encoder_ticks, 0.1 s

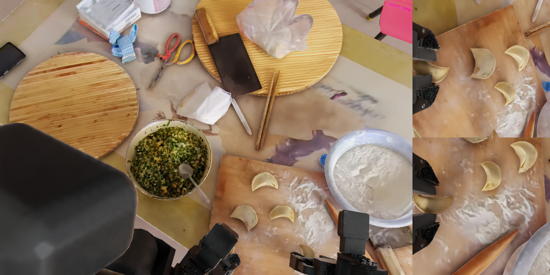R joints 41 -56 -15 -125 -75 53 -15, 242 -326 57, 30 22 -93, 17 -97 -17, 27. L joints -5 11 -69 -109 54 41 69, 212 -142 54, 52 -24 -82, -41 -91 0, 20. Camera 52 -149 995, 40 11 -91, 28 -96 0
2517,1411,1882,622,1195,2656,1875,27,1994,2170,1264,806,2658,2512,2828,20

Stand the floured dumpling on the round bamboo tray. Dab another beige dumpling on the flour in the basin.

2559,1407,1789,574,1125,2700,1846,25,1996,2162,1284,746,2703,2563,2888,18
